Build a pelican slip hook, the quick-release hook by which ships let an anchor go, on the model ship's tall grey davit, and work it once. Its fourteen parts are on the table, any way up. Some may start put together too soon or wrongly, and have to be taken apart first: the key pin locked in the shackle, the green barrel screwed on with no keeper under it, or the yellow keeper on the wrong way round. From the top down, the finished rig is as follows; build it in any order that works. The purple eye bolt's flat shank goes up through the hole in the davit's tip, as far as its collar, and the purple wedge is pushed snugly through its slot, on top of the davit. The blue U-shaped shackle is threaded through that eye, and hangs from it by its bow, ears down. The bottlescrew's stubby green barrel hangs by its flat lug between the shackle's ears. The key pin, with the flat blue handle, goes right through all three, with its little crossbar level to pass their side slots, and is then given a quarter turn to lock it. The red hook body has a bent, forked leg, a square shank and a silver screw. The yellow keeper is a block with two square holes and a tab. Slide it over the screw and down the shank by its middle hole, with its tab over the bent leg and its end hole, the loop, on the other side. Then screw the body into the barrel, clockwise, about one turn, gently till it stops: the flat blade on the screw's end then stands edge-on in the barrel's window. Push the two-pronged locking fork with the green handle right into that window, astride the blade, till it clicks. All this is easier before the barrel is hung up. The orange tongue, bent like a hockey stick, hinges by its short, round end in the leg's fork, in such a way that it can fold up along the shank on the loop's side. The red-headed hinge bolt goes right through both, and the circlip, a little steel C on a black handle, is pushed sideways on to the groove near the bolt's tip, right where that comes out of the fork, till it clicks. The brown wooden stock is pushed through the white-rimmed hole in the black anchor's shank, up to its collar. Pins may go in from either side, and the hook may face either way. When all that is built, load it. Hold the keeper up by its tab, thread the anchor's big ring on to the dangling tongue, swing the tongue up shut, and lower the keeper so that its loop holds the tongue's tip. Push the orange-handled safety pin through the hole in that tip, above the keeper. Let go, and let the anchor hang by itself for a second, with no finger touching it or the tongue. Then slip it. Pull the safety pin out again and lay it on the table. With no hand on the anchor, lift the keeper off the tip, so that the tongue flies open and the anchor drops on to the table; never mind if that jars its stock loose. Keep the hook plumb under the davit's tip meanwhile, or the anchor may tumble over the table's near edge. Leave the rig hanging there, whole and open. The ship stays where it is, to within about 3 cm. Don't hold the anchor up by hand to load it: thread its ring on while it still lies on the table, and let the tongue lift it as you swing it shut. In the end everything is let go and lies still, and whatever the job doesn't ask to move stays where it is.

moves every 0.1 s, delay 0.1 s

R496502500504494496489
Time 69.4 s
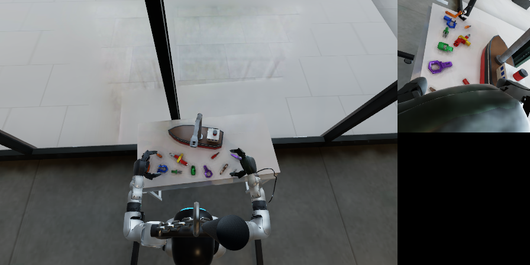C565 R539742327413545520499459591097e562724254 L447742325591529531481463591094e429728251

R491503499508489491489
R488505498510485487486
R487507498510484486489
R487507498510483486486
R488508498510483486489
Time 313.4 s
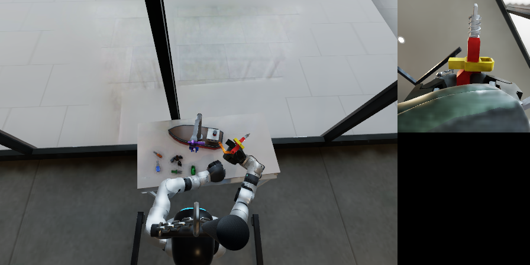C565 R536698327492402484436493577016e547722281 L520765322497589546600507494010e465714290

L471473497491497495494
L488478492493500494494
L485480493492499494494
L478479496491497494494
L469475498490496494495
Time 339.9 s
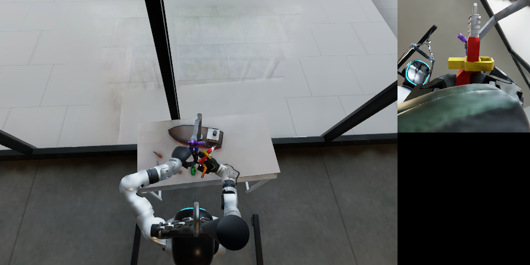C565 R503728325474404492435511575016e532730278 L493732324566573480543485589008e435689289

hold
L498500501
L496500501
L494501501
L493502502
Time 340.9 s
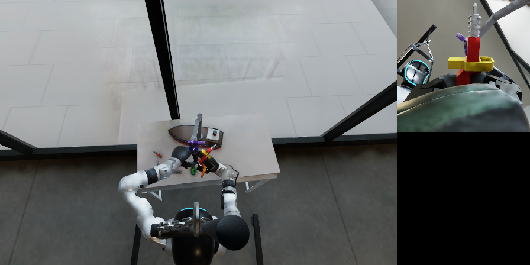C565 R502728325474404492435512575016e532730278 L493731323567571477547484587008e434689288

L493504504500497502496
L493503504500497502496
L496502503
L497502502
L498501501
hold
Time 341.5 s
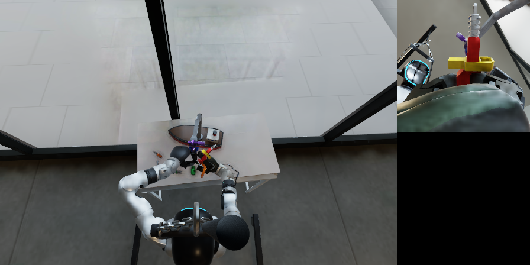C565 R503728325474404492435512575016e532730278 L492732324566572478545485588008e434689288

hold
hold
hold
L502500499
L501500499
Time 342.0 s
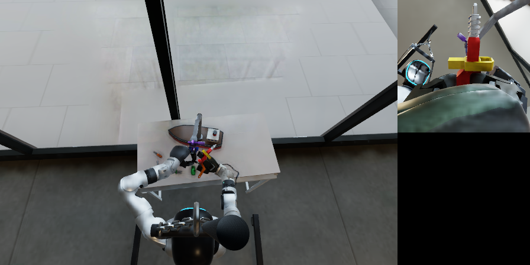C565 R503728325474404492435511575016e532731278 L491732325566572480544484588008e433689288

L491503500495500501496
L481506502491499501496
L479507499484498503496
L483506495480498504496
L488503493477497504496
L489501494477496504496
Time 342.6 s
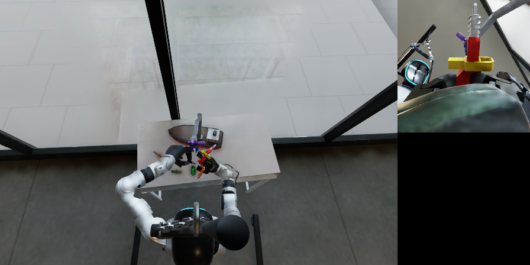C565 R502728325474404492435512575016e532731278 L485734325564570469543501590008e432688287

L490501493476496504496
L492500492476497504496
L492500492476497504496
L491500493476496505496
L492499493476496505496
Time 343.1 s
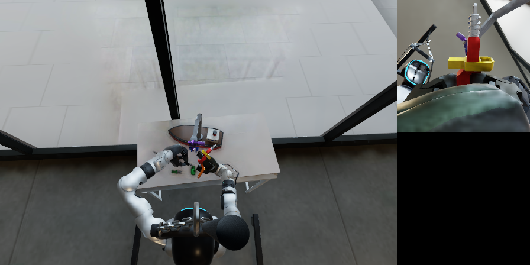C565 R502728325474404492435512575016e532731278 L480734322561559448537537585008e435685288

L493498492476496504496
L492498493476496504496
L493498493477496504496
L493497493477496505496
L492497493477495505496
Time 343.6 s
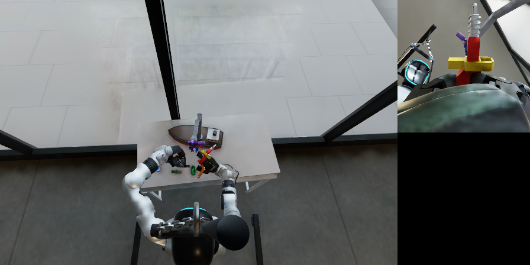C565 R502728325474404492435512575016e532731278 L478733319560545434531563571008e439685291

R496497497506500500490 L494497493476495505496
R491493494512500501490 L494497494476495504496
R488491492516499501490 L496496495478495504496
R487491492515498501490 L496495496481496504496
R490493494512498501490 L496497497485496504496
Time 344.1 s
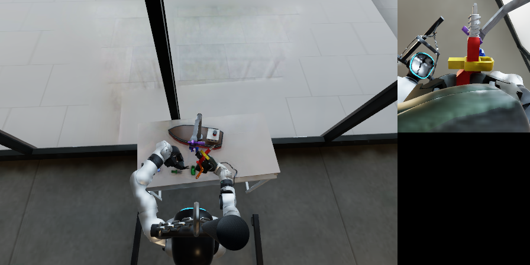C565 R500726323475406478435500576016e530730278 L477732316562523425523586546008e446686294

R491495495509498500490 L498496499489497504496
R492496495508499500490 L502496500492497503496
R492496495507499500490 L504496500493498503496
R492495495507498500490 L504496501494498503496
R492495496508498500490 L505495501494498503496
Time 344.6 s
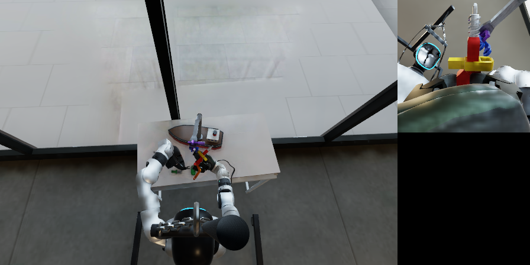C565 R497724321476408468435491575016e529729279 L479731315563516424520592535008e451688296

R494496497506498500490 L503496502495498502496
R496499498503499500490 L500497502497498502496
R497500498 L498498501
R497500498 L497499500
R497500498 L498499500
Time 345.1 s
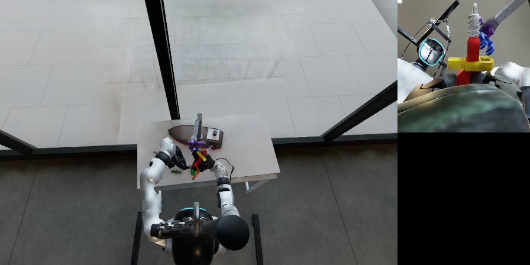C565 R497723321476410463434487574016e528729280 L480730316563513424519593532008e453689296

R497500498 L498499500
R498500499
hold
hold
hold
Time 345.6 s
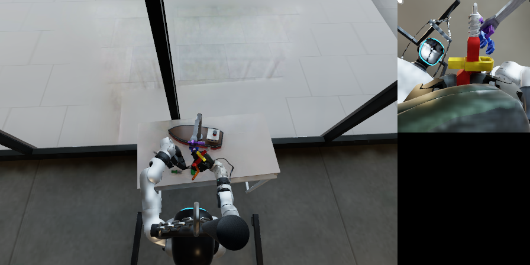C565 R496723321476410463434487574016e528729280 L479730316563514424517593531008e454689296

hold
L501500502498502499496
L502500505496504498496
L504500504497504499496
L501500504
L501500501
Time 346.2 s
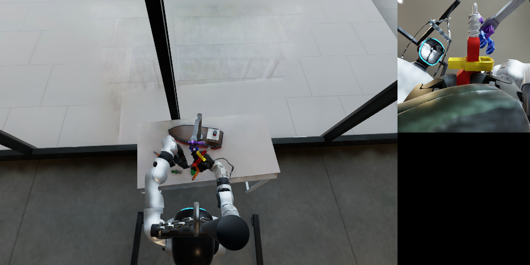C565 R496723321476410463434487574016e528729280 L481729317561510422520594528008e458691297

L503500501
L502500501
hold
hold
L499502499
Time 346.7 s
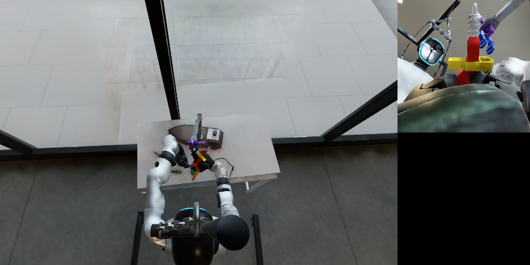C565 R496723321476410463434487574016e528729280 L482729318561510422520594528008e459692297

L499502499
L499502499
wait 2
L501500500
L502500500
L505500501
L507499502
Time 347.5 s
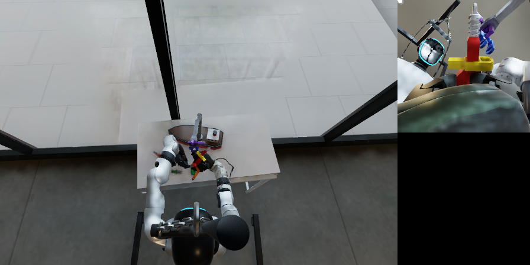C565 R496723321476410463434487574016e528729280 L483729317561510421520594527008e460692297

L506497501
L503495500
L503496499
L505496501
L507497502
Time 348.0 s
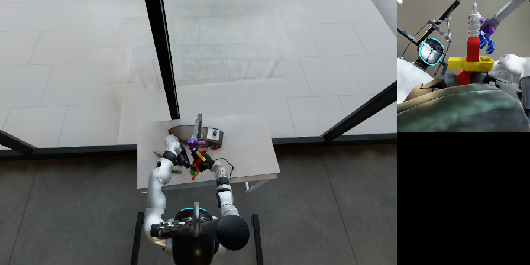C565 R496723321477410463434487574016e528729280 L485729318561511421519594527008e462692297

L507497502
L506498501
L506499501
L504499500
L502499500
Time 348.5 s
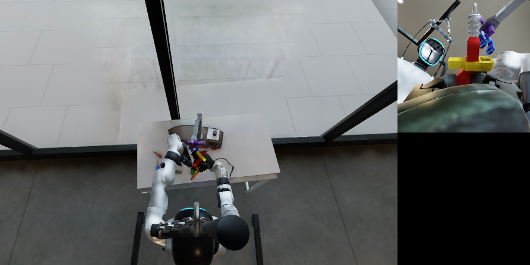C565 R497723321476410463434487574016e528729280 L487728319561512422518594529008e465694296

hold
L502499499
L503499500
L503499500
hold
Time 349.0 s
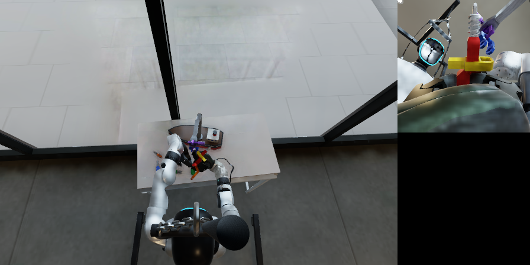C565 R497723321476410463434487574016e528729280 L487728319561512421519594528008e466694296

hold
hold
hold
L500500499
L499500499
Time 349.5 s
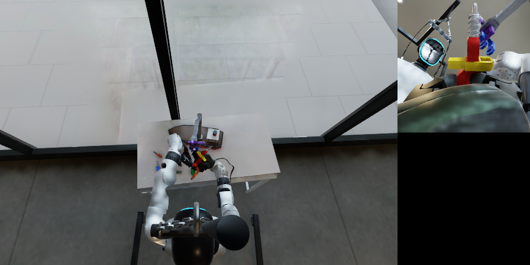C565 R497723321476410463434487574016e528729280 L487728319561511421519594528008e466694296

L499500499499500499522
L499500499500500500522
L499500500500500500516
L498500501501500501510
L498500502501499501508
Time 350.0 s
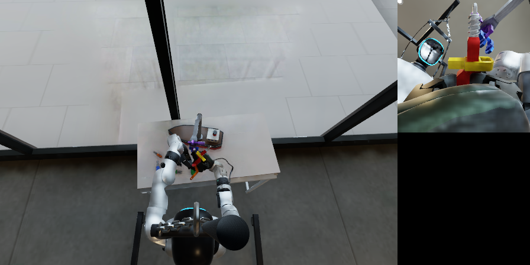C565 R496723321476410463434487574016e527729280 L488728318561509421520594526016e465694296

L497501501501499501506
L497501501501499501506
L499501501501500500505
L501499501500500500505
L499499501500500500505
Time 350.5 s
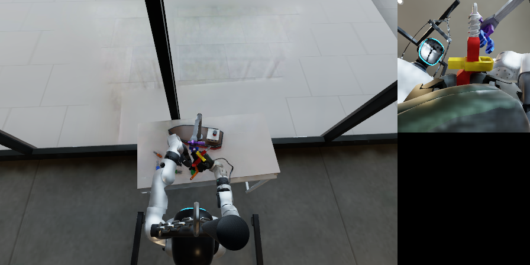C565 R496723320477410463434487574016e528729280 L487728318561510422519594527018e465694296

L499501500500500500505
L499502499
hold
hold
hold
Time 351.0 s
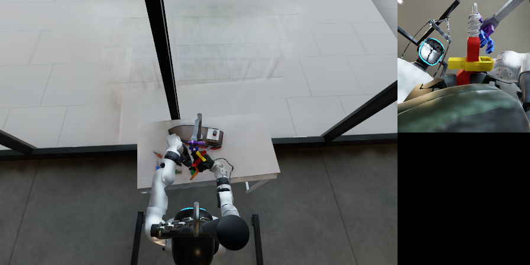C565 R496723320476410463434487574016e528729280 L487728318561510421519594527018e465694296

hold
L485502503
L471505505500501500500
L473504505
L482504501507507499506
L489506496511513497506
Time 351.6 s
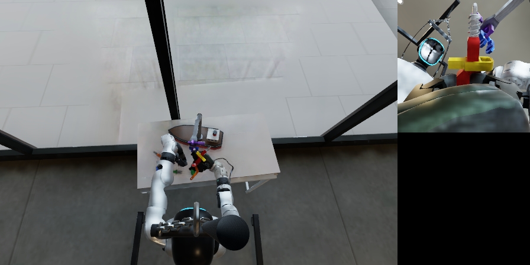C565 R496723320476410463434487574016e528729280 L480730320561510421520594528019e462697296

L495509491513517494507
L505510488513519493506
R509499506504506497490 L508509489514519493507
R518497512507512494490 L509508489514519493507
R525496516510517492490 L508507491515519493508
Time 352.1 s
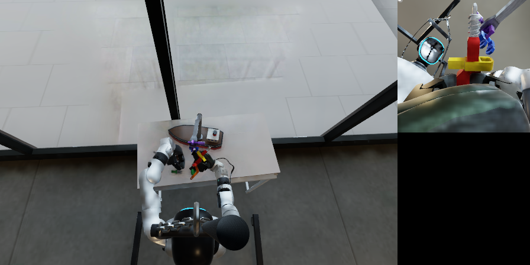C565 R498723321473412461436487575016e529729280 L477734316543522413534586539021e452690296

R524495517510518492490 L509507492515519492507
R523495516511518492490 L509506494515519492508
R523495516511519492490 L509506495515518492507
R521496514511519493490 L510507496515519493508
R521495514511519492490 L510507496515518493507
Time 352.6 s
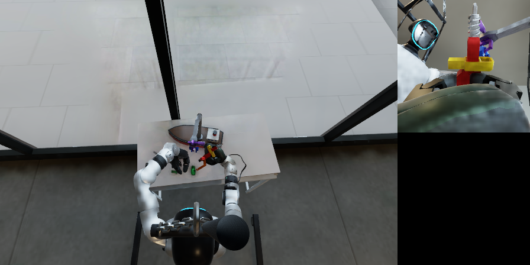C565 R508721328452423458455481587016e534727282 L479738313523538410552573544025e448688295

R519495512511519492490 L510507497515518493508
R517495511511518492490 L510507498515518492507
R515494509512519492490 L510508499515518492508
R515495509511519491490 L510508500515518492507
R514495507511519491490 L511508501515518492508
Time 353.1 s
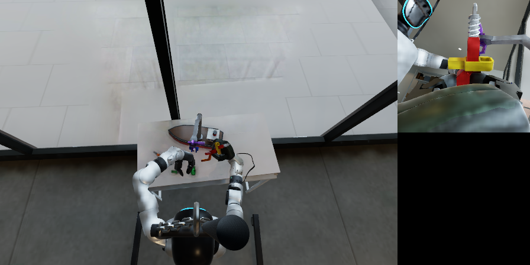C565 R515719332433436462476471592016e537727281 L482742312505556417569558543029e447689294

R512495506511519491490 L511508502515518492507
R510495504511519491490 L512509502515518493506
R509494503512519491490 L511509502515518493505
R506493502512519491490 L512510503514519493505e502510501
R505493501512519492490 L512509504514519492505e502511501
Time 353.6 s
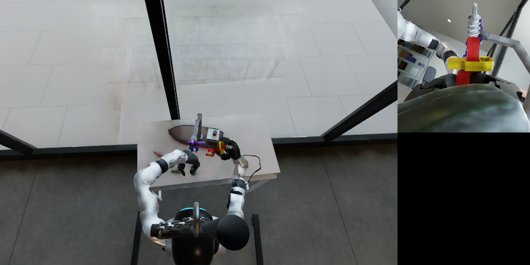C565 R519718334415454475497457590016e539730276 L485748313490574433585541532032e448691295

R503494499512519492490 L513508508515518492505
R502493498512519491490 L513507509516517492505
R500494497512519491490 L514509508515518492500
R498493496513518491490 L513510509515517492500
R496494495512518491490 L511512510515517492500
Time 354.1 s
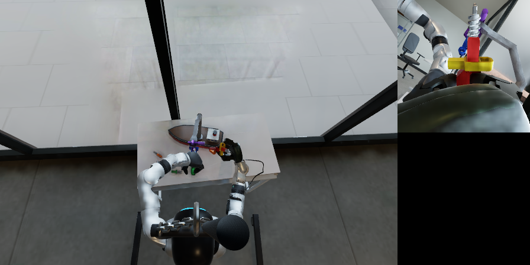C565 R519716334406468493514442580016e538734270 L490753317483588455595526516032e450695295

R496494494512517491490 L509513510514516493500
R497496495508512494490 L508509506509512495500
R498497497505506497490 L506508504506507496500
R500499499502503499490 L504509503504504497500
L504510501503504497500
